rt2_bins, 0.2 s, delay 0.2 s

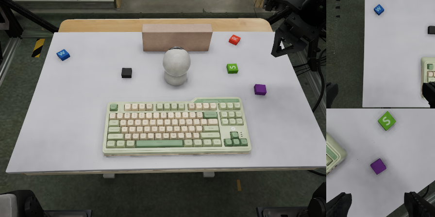R 371 -260 178, 15 16 -98, 75 -66 1, 51. L 275 336 307, 49 1 -87, 1 -100 -1, 81. Camera -47 36 550, 54 -2 -84, -2 -100 1

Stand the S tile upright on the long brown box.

0 142 138 112 120 132 155 96 128 128 128 128 128 128 0
